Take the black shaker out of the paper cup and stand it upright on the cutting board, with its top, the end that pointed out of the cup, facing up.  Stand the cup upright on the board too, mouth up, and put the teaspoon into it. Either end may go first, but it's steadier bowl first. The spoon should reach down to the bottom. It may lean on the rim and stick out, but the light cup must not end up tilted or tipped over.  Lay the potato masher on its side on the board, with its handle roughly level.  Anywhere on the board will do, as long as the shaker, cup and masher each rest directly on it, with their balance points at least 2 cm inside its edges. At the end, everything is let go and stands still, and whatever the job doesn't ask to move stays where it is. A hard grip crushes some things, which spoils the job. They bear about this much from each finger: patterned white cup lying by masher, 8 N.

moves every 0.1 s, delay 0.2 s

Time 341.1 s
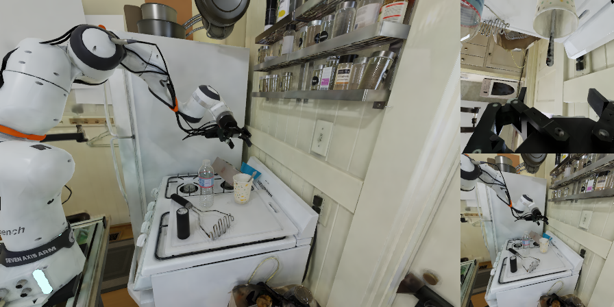C518 R516551422545554429583504556087e400480391

done
